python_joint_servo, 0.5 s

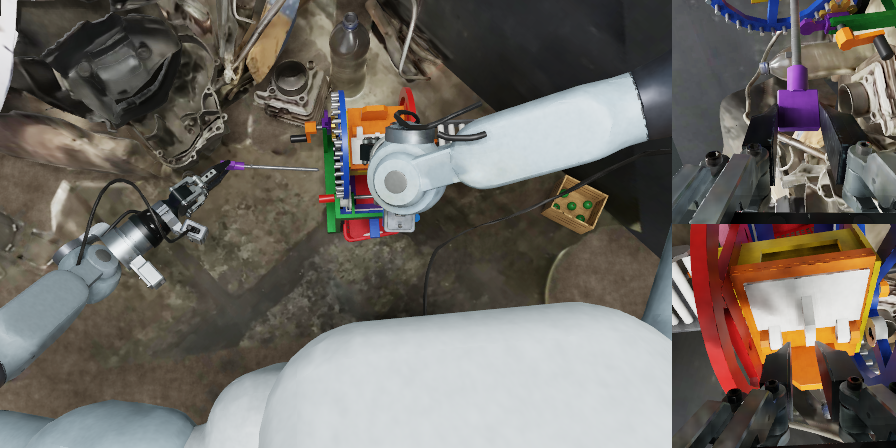R joints 31 63 -93 118 -36 -21 -67, 433 -64 320, 49 -3 -87, 9 100 2, 17. L joints 44 -27 42 -75 54 -15 -50, 436 221 251, 62 -77 -15, -2 17 -99, 26. Camera 104 48 1194, 22 -2 -98, -9 -100 0
right.servo_j([0.534, 1.100, -1.615, 2.053, -0.631, -0.370, -1.165])
right.gripper.move(0.017)
left.servo_j([0.769, -0.474, 0.734, -1.305, 0.937, -0.253, -0.866])
left.gripper.move(0.026)

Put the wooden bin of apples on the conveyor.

right.servo_j([0.560, 0.885, -1.498, 2.071, -0.481, -0.426, -1.117])
right.gripper.move(0.018)
left.servo_j([0.758, -0.566, 0.691, -1.278, 0.833, -0.263, -0.904])
left.gripper.move(0.000)
